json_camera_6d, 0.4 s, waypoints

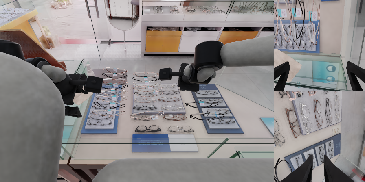R 197 -27 569, 8 27 96, 14 -96 26, 16. L -186 41 456, 18 56 81, 0 82 -57, 89. Base. Camera 668, -1 -70 -71
{"right": {"position": [0.197, -0.027, 0.569], "rotation": [-0.987, -0.109, 0.117, 0.136, -0.956, 0.258], "gripper": 0.016}, "left": {"position": [-0.186, 0.041, 0.456], "rotation": [0.984, -0.097, -0.147, -0.003, 0.823, -0.567], "gripper": 0.089}, "base": [0.000, 0.000, 0.000]}

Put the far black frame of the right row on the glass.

{"right": {"position": [0.082, -0.084, 0.638], "rotation": [-0.989, -0.095, 0.110, 0.120, -0.959, 0.257], "gripper": 0.018}, "left": {"position": [-0.187, 0.041, 0.456], "rotation": [0.984, -0.097, -0.147, -0.004, 0.824, -0.567], "gripper": 0.089}, "base": [0.000, 0.000, 0.001]}
